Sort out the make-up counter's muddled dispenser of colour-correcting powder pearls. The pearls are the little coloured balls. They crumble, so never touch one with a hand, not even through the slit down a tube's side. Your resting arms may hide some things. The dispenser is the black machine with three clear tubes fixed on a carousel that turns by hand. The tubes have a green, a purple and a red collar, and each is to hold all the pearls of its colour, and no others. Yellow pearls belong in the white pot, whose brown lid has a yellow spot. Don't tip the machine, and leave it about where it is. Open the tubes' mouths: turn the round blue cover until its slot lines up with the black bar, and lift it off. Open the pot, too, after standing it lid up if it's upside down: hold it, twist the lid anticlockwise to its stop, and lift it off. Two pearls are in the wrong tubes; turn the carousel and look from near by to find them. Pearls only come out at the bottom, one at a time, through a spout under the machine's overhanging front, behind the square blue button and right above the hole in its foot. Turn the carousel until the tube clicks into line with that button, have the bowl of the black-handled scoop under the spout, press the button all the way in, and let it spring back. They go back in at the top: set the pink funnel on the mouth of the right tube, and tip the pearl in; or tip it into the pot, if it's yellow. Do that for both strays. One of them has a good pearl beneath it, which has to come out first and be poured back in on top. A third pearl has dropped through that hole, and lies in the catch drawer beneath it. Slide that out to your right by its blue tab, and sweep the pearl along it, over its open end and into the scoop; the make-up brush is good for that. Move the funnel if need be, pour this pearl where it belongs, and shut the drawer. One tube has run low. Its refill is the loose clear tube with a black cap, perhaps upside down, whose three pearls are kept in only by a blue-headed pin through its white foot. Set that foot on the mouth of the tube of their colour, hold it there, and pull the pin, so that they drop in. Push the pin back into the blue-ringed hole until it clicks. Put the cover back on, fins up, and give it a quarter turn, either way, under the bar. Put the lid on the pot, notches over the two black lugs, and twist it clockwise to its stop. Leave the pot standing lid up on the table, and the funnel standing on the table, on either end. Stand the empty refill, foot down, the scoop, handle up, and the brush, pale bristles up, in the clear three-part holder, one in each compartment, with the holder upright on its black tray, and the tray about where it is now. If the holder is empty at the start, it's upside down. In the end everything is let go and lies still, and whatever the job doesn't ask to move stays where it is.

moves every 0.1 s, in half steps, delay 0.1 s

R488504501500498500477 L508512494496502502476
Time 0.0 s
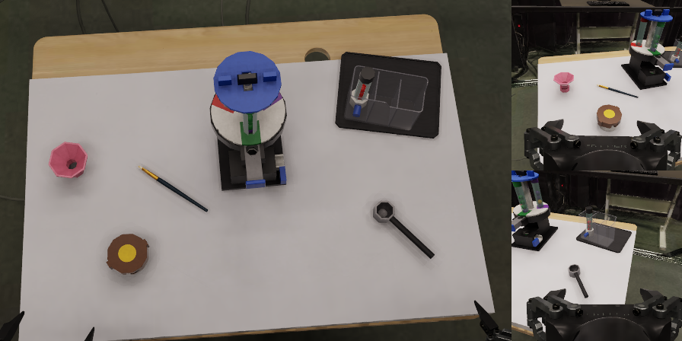C571 R594743293472559576594499535104e607695146 L435743280519557580598497480104e458708137

R474508503502494502477 L515524487494506504476
R452512505504490504484 L527538483488510505483e449460479
R438520507504488504500e525496511 L533550484484512507500e431456482
R444516507504490504500e529494514 L533546484486510505500
R442520503502488504500 L524536509486510503500
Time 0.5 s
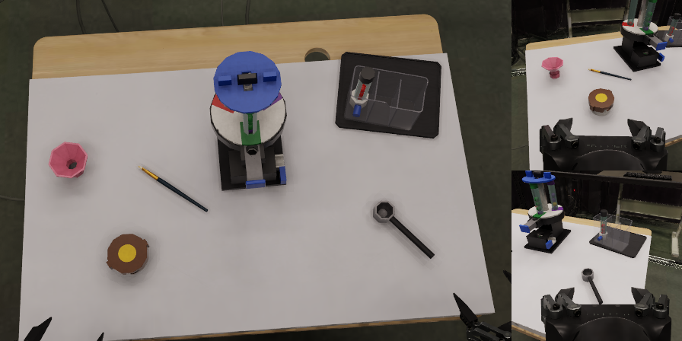C571 R583746295466556576591500542081e610695148 L440751277521565573596499474080e447702136

R436522505502486504500 L516532533486512505500e409522547
R432520506504486504500 L512526547488512507500e313454560
R432520506504486504500 L513528549486512507500
R430522506504486506500 L512536547481514511500
R431520508506486506500 L509532555481512509500e334416655
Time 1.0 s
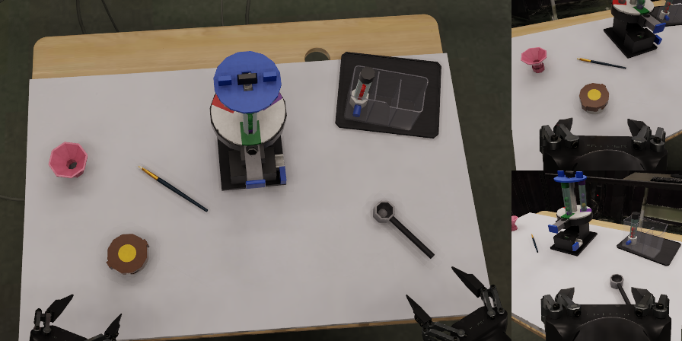C571 R566751296454552572585502553081e614699153 L445759287524575562594499465080e412693152

R431522508504488504500 L503528552485512509500e382432648
R431522508504488504500 L499524550487510509500
R430520506504486504500 L501522550488508507500
R434522507504486504500 L498512542494506506500
R431520508504486506500 L493508528496504504500e481474555
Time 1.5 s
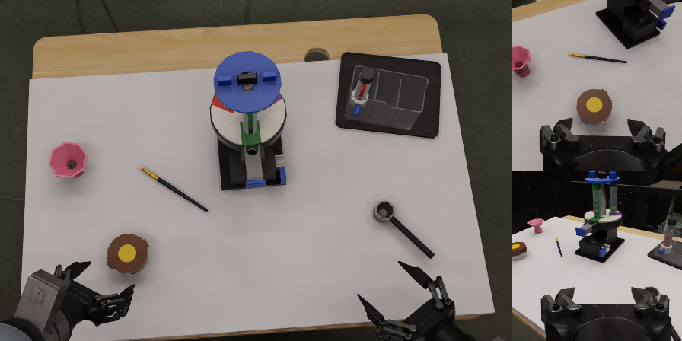C571 R548756298443547568578503563081e615707161 L448765300524583549590499456080e385679185

R432522506504486504500 L499508518e486478545
R432522506504486504500 L493502514
R432522506504486506500 L498500504
R431522508504486504500
R431524508504486504500 Le491470522
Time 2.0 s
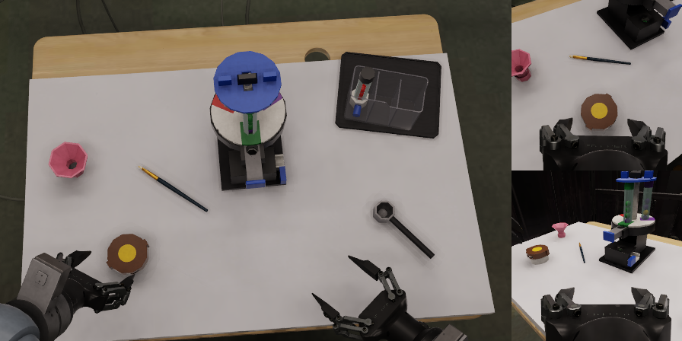C571 R530761299433542561569504572081e613716170 L447766303524584548589500455080e383675193

R429520508504486506500 Le489464525
R432524506504486504500 L494500502
R430522506504486504500
R430522506504488504500
R431522508504488504500 Le495484514
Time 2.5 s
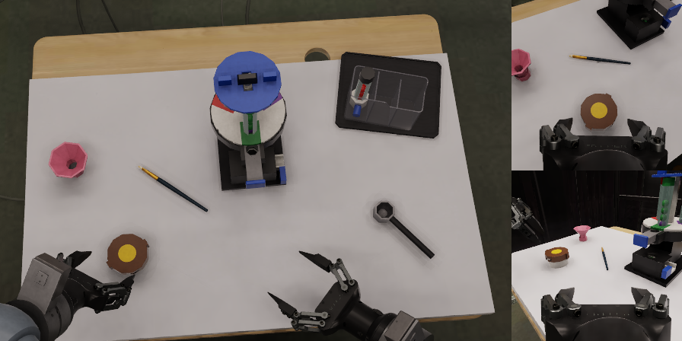C571 R512766301424537554559504581081e609724181 L448766303524585548589499455080e381671196

R432524506504486506500 Le495480516
R432524506504486506500 L496498502
R432526506504486504500
R430524506504486504500
R432524506504486504500
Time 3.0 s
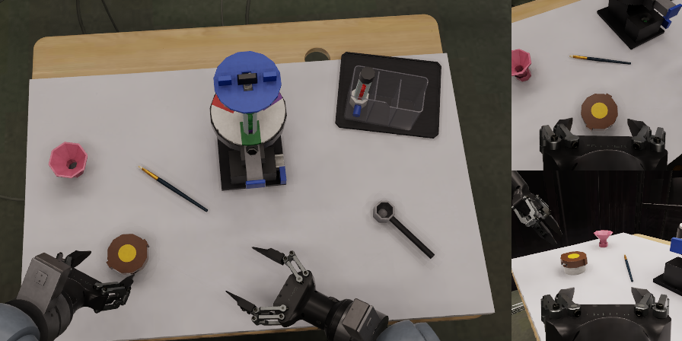C571 R494772303416531545548503587081e602732192 L447766303524585548589499455080e381668198

R432524506504486504500e481520557
R431524508504486504500e483518561
R431524508504486504500 Le497488512
R434524505502488504500 Le497488512
R460518502502492500500
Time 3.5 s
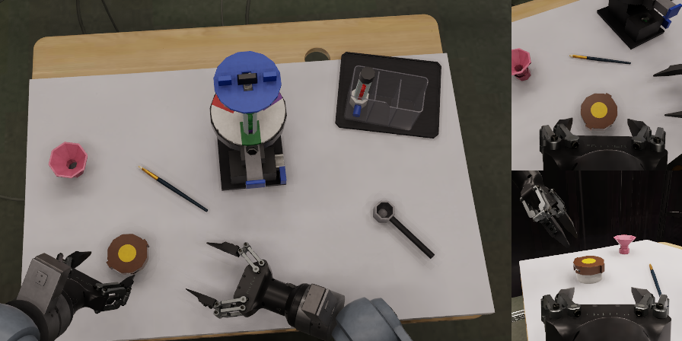C571 R476777305410526535537502593081e595737205 L447766303524585548589499455080e380667198

R468514502502492500500e500502542
R464512504502492502500e499502548
R464514504502492502500
R470512502
R476508501500496502500
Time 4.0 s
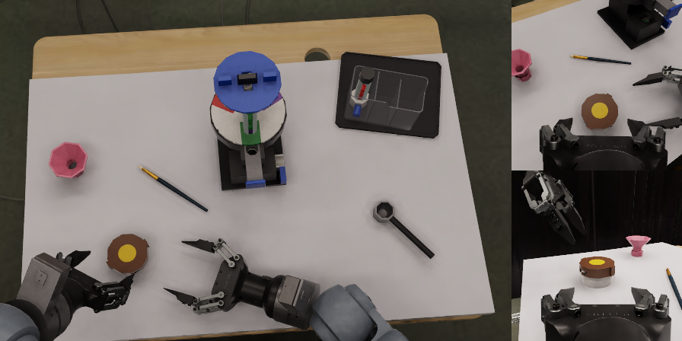C571 R467780305408524530531501595081e592738215 L447766303524585548589500455080e380666199

R480506501e506498532
R490506501502498500500e516496531
R492506500 Le497492510
R490506499500496500500 Le497490510
R488502501
